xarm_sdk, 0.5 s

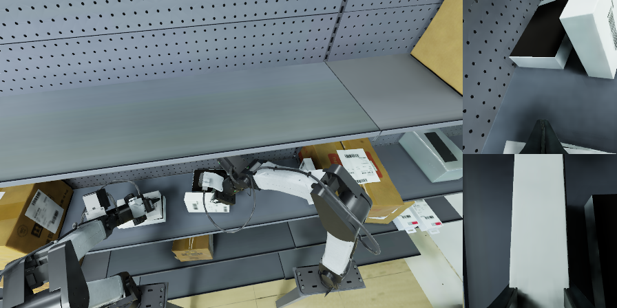R 278 38 93, 6 62 -78, 99 -12 -1, 27. L 288 244 97, 55 -73 -40, -80 -33 -49, 0. Camera -96 -7 807, 62 -4 -78, -10 -99 -2
right.set_servo_cartesian([277.6, 38.5, 92.7, -179.2, -38.8, 82.9])
right.set_gripper_position(235)
left.set_servo_cartesian([287.5, 244.1, 97.3, -129.0, -50.6, -111.1])
left.set_gripper_position(0)

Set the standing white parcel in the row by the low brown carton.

right.set_servo_cartesian([280.3, 8.5, 137.5, -180.4, -38.7, 75.8])
right.set_gripper_position(0)
left.set_servo_cartesian([287.4, 309.6, 102.4, -156.0, -61.9, -74.2])
